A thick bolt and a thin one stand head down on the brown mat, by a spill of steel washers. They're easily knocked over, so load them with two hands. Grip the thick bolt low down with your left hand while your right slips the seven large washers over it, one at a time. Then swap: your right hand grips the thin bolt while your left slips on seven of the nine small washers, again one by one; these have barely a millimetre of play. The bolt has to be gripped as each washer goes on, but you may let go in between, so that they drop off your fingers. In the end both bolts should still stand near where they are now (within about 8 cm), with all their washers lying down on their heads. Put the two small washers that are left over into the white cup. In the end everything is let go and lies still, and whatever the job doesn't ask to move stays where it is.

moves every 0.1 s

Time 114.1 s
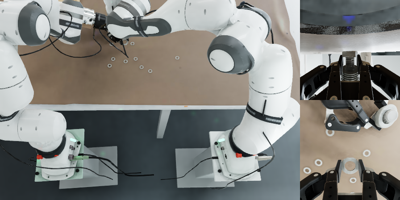C568 R474732416502600503583497555035e566633345 L478743442592539502499497600031e406632358

R498461522493505510490 L495508497497502504490
R501475532490508514490 L495508497497502504490
R504483539489508516490 L495507497497502504490
R497486530491504514490 L495508497497502504490
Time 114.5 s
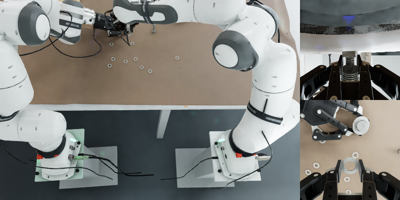C568 R479727424495600499588504547035e569632347 L478743442592539502499497600031e406632358

R492488532491504516490 L495508497497502504490
R487490532491504517490 L495508497497502504490
R483491527493503516490 L495508497497502504490
R484491529493503515490 L495507497497502504490
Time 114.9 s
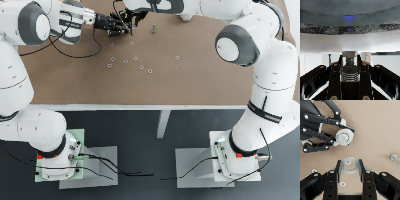C568 R484726434485599494591516538035e573633351 L478743442592539502499497600031e406632358

R482490527494502515490 L495507497497502504490
R481488525494501515490 L495507497497502504490
R481487523495501514490 L495507497497502504490
R477488520495500513490 L495507497497502504490
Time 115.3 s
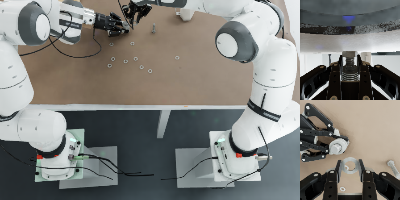C568 R486727440478597492592523532035e574636355 L478743442592539502499497600031e406632358

R474489517495500513490 L495508497497502504490
R471490514496499512490 L495508497497502504490
R471490512496498512490 L495507497497502504490
R471490509497498511490 L495508497497502504490
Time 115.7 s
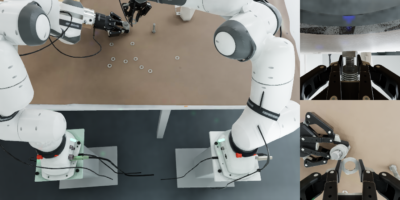C568 R484728442475596491592527530035e574638357 L478743442592539502499497600031e406632358

R470489507497497510490 L495507497497502504490
R471488505498497509490 L495507497497502504490
R473487505498497509490 L495507497497502504490
R475486505498497508490 L495507497497502504490
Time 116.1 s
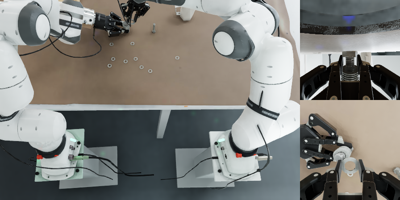C568 R482729442473596491591528530035e574639358 L478743442592539502499497600031e406632358

R477486506498497508490 L495507497497502504490
R478486506498497508490 L495507497497502504490
R478487505498497508490 L495507497497502504490
R479487505498497508490 L495507497497502504490
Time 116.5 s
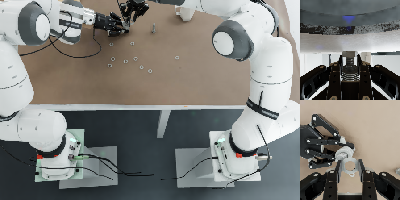C568 R480729442472595490591530530035e573640358 L478743442592539502499497600031e406632358

R482487506498498507490 L495507497497502504490
R487486509499498505490 L495508497497502504490
R493485510500499504490 L495508497497502504490
R497485508 L495507497497502504490
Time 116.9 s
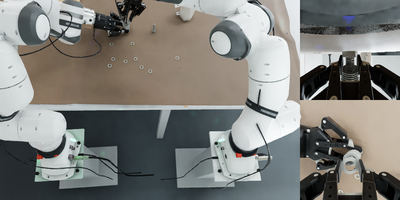C568 R476728443468594487589535531035e572642360 L478743442592539502499497600031e406632358

R499489505 L495507497497502504490
R501494501 L495507497497502504490
R501498498 L495507497497502504490
R501501497 L495507497497502504490
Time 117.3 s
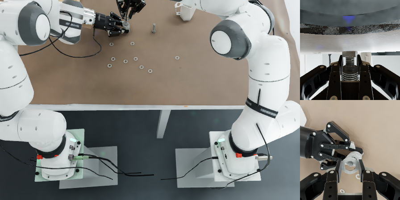C568 R476725444466593488588536531035e573643360 L478743442592539502499497600031e406632358

R501501497 L495507497497502504490
R502501497 L495507497497502504490
R502501498 L495507497497502504490
R502501498 L495507497497502504490
R502501498 L495507497497502504490
R502501498 L495507497497502504490
R502501498 L495507497497502504490
R501500499 L495507497497502504490
L495507497497502504490
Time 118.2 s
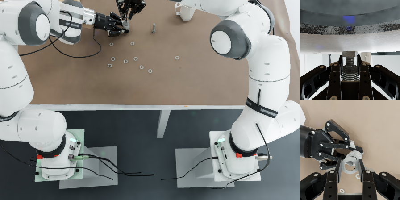C568 R476726443467593487588536531035e573643360 L478743442592539502499497600031e406632358

L495507497497502504490
R501498500 L495507497497502504490
R501498500 L495507497497502504490
R501498500 L495507497497502504490
L495507497497502504490
L495507497497502504490
L495507497497502504490
